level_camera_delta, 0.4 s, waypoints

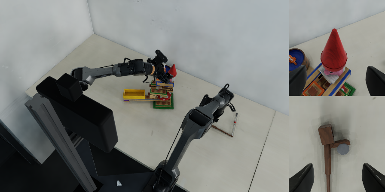R 369 1096 699, -1 99 11, 54 -9 84, 59. L 104 875 828, 62 63 47, 53 10 -84, 71. Camera 1176, -1 79 61, 100 1 0

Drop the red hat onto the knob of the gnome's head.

R500500500500500500499 L535536533500496497501
